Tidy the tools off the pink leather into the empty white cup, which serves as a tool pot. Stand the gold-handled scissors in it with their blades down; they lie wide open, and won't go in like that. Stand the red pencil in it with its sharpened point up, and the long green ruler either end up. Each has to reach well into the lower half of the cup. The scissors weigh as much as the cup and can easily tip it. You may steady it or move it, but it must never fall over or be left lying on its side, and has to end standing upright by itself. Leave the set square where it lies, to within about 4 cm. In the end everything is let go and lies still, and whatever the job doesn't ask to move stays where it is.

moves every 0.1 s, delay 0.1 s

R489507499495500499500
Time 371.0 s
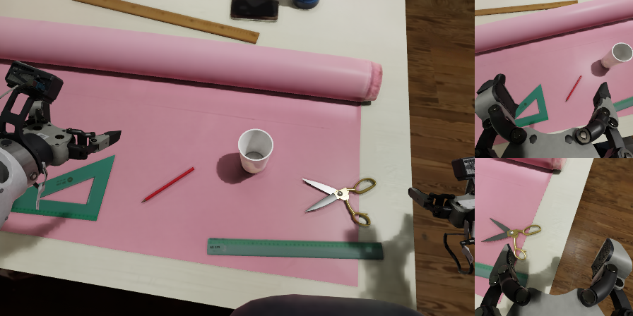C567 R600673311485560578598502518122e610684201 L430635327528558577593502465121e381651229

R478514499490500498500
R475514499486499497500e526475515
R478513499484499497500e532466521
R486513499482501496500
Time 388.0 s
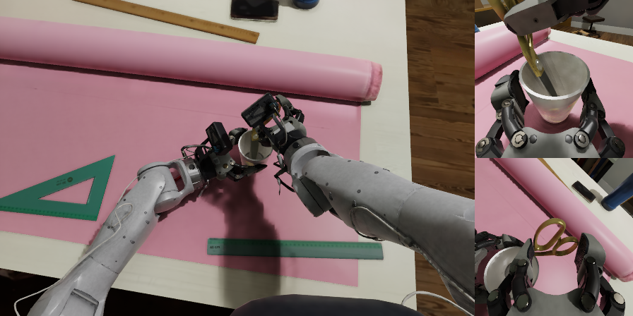C567 R512671354463538585579464550066e565588257 L509692339590507542542500409086e414679243

hold
R500502500
hold
R501502500
hold
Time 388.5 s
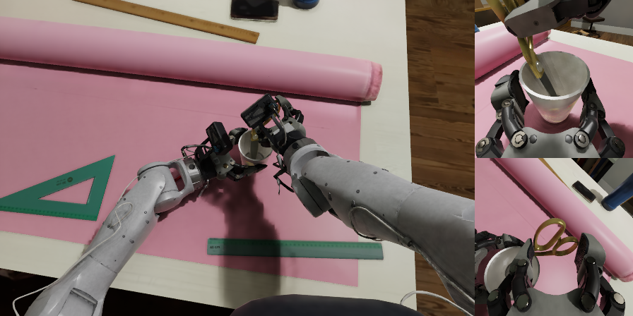C567 R512671354463538585579464550066e565588257 L509692339590507542542500409086e413678244

hold
hold
hold
R500500500500500500534
R500500500500500500534
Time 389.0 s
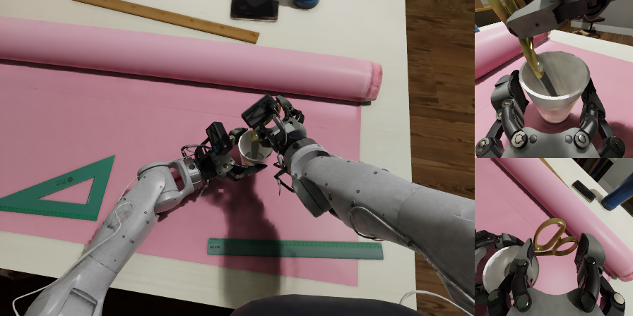C567 R512672354463538585579464550070e565588257 L509692339590507542542500409086e413678244

R500500499500500500526
R500501499500500500508
hold
hold
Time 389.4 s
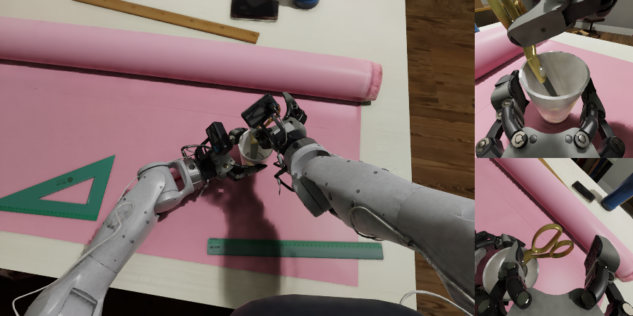C567 R512671354463538585579464550099e566587257 L509692339590507542542500409086e413678244

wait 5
R504493490
R508486481
R510475477
R510468475
R507465482
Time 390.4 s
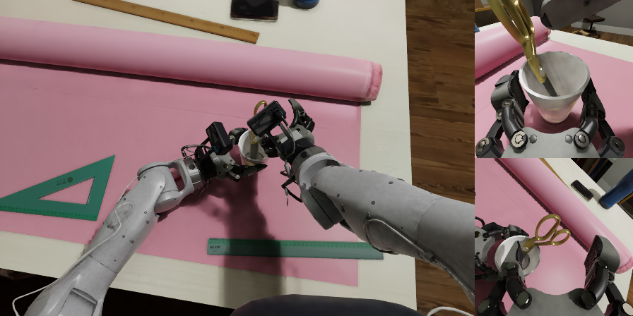C567 R515666346463538585578464550099e569581252 L509692339590507542542500409086e413678244

R505466490e518482478
R502478496e514491488
R500491499
hold
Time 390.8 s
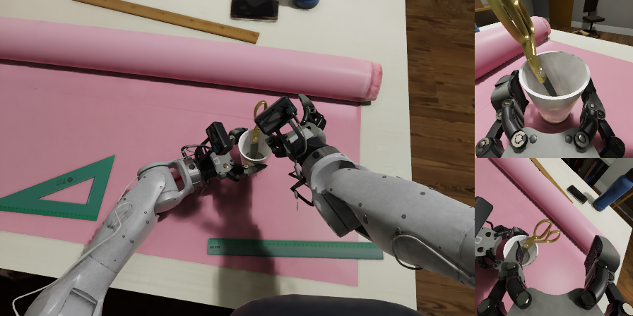C567 R517656342463538585579464550099e574575245 L509692339590507542542500409086e413678244

hold
hold
R509504489497500500500 L501500499500500500530
R519508479494500499500 L500500499500500500530
R521506481495501499500 L500498500500501499522
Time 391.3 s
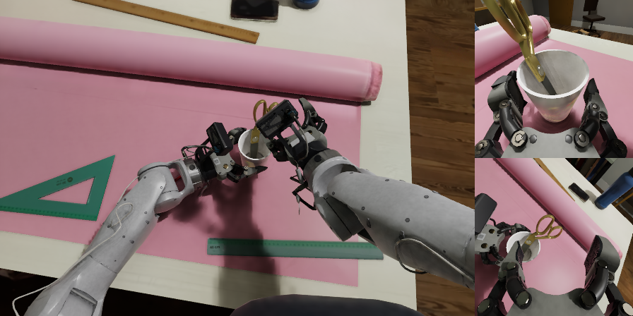C567 R519657339463540584578465551099e575574243 L509693339590508542542500409102e413678244

R521506481494502499500 L500497501501500499505
R523510477491501498500 L501496501
R526510475490501498500e520494482 L501497499
R518505485494502499500e517497488
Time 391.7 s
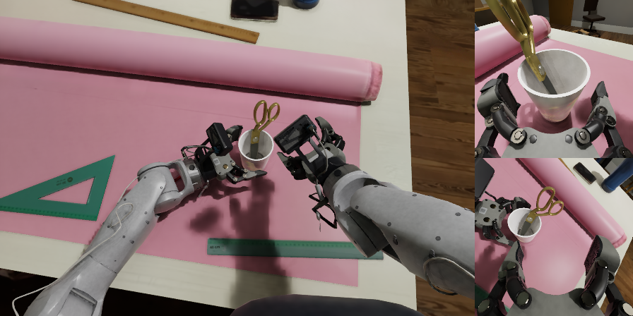C567 R528661330465551579578469554099e580570237 L509692339590507542542500409115e413678243

R517506485495502500500 L490499496
R521511479492501499500 L481498492
R525513475491502498500 L475498490
R517506485495502499500 L484499493
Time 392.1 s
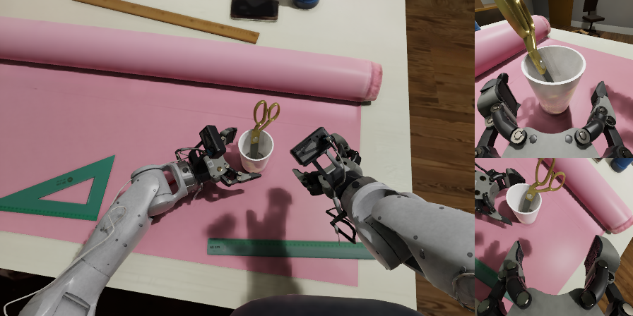C567 R536665322468560574578473556099e586569232 L504692336590507542542500409115e409678241

R516507484495501499460e513500489 L480499492
R521511479493501499460e516500487 L473497488500500501500
R524514475491502499460 L466498488
R517508485494501499460 L478499491
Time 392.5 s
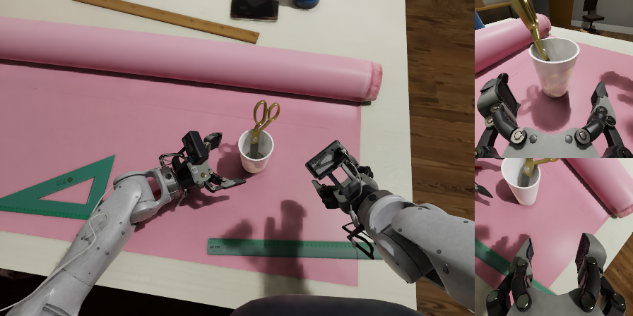C567 R543670314470567568579477557062e591568227 L495691332590507542542501409115e402675236

R516509485495501499460 L478500492498500503460
R521513480493502499467 L472498489497500505460
R524516475491502499482 L465498489497499506467
R515508485495501499494e511502491 L479499492498499504486
